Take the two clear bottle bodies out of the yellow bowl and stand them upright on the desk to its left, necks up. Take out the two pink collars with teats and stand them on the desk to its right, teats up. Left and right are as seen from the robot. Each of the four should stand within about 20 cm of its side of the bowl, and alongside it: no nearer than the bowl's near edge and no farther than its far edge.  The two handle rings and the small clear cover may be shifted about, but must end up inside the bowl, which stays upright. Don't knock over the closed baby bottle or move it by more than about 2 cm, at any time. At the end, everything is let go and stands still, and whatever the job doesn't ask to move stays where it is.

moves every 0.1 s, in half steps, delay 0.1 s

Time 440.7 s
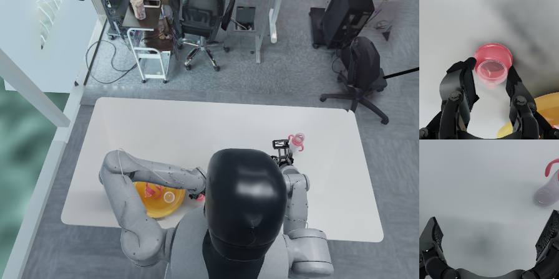C564 R584783369493560580600501508121e586775245 L491817325506600500424504435035e421712323

hold
L502498502500500500520
L500498502500500500520
L500500500500500500517
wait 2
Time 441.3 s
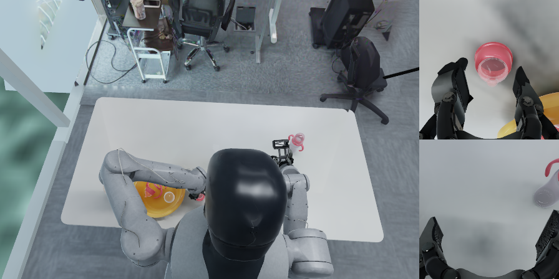C564 R584783369493560580600501508121e586775245 L492817325506600500425504435053e421712323

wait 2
L498476500500508500500
L498452500502518502500
L465434497506534501500
L434426489508546501500
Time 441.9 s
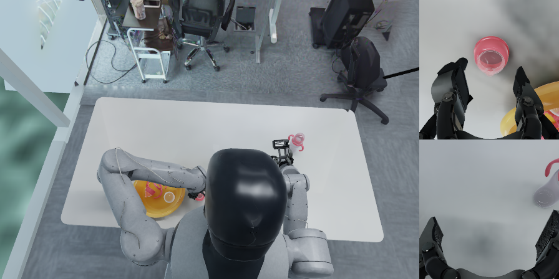C564 R584783369493560580600501508121e586775245 L490811324505600500418504443054e418707321

L399432484508550503500e408422432
L384440480508554501500e405412410
L373454487508554503510
L367462490509558505510e430406387
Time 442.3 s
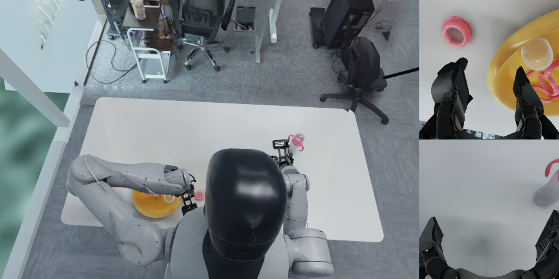C564 R584783369493560580600501508121e586775245 L471799322505600505403506477055e402693309

L359474502509568507506e445404384
L348486509511574507500e457414383
L339500518511580509500e481414408
L336512525512580511500e511410450
